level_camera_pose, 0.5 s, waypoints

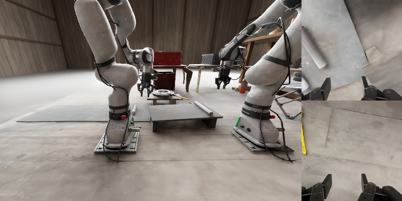R 623 239 998, -1 100 0, 98 1 18, 55. L -47 273 873, -8 98 -19, 93 1 -37, 55. Camera 436, 0 33 94, 100 0 0
R656560499499600500598501518055 L488568468492598481593501463055

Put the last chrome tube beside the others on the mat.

R656560500500600500598500517055 L520563479484598488575504434056
